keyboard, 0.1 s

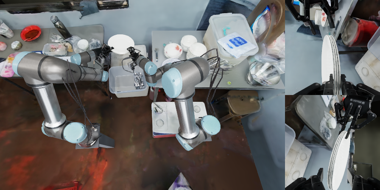R -107 901 729, -52 40 76, -23 -92 33, 55. L -248 909 765, 64 42 64, -30 91 -29, 18. Camera 1076, -1 92 38, 100 1 0

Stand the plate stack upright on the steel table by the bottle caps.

R> d5 r10 s7 z13 L> x18
